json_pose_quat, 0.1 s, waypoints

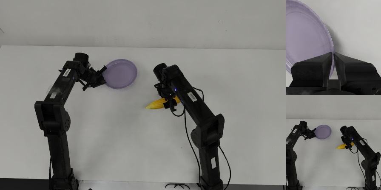R 385 -117 83, 0 0 -100, 95 32 0, 45. L 508 202 56, 24 -46 -85, -45 72 -52, 3. Camera -10 -22 901, 47 2 -88, 2 -100 -1
{"right": {"position": [0.385, -0.117, 0.083], "rotation": [0.000, 0.583, 0.812, -0.002], "gripper": 0.045}, "left": {"position": [0.508, 0.202, 0.056], "rotation": [0.057, -0.262, 0.926, -0.265], "gripper": 0.003}}

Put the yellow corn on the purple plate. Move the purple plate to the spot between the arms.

{"right": {"position": [0.381, -0.118, 0.083], "rotation": [-0.004, 0.579, 0.815, -0.008], "gripper": 0.000}, "left": {"position": [0.510, 0.197, 0.061], "rotation": [0.065, -0.254, 0.924, -0.278], "gripper": 0.000}}
